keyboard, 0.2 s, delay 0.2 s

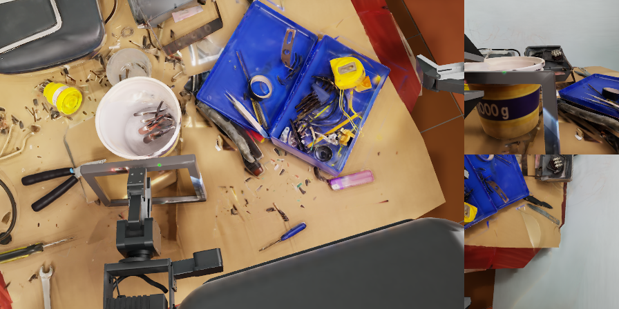R 311 632 283, -39 60 70, 87 0 49, 107. L -152 751 89, -8 28 96, 2 96 -28, 32. Camera 881, 0 98 17, 100 0 0

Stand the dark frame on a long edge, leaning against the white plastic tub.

L> d2 r15 s19 z12
